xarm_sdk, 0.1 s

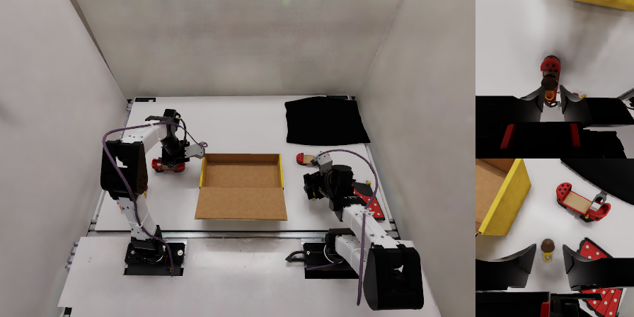R 248 -266 57, 74 27 -61, 39 -92 6, 56. L 355 289 62, 9 -6 -99, -99 -8 -9, 34. Camera -209 2 946, 54 2 -84, 1 -100 -2
right.set_servo_cartesian([247.5, -266.2, 56.9, 174.1, -51.9, 27.4])
right.set_gripper_position(555)
left.set_servo_cartesian([354.6, 288.6, 62.2, -174.8, -4.0, -85.6])
left.set_gripper_position(333)

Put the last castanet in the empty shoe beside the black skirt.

right.set_servo_cartesian([242.7, -266.1, 45.6, 176.6, -50.0, 25.0])
right.set_gripper_position(557)
left.set_servo_cartesian([354.3, 294.1, 51.5, -176.8, -3.8, -84.5])
left.set_gripper_position(223)
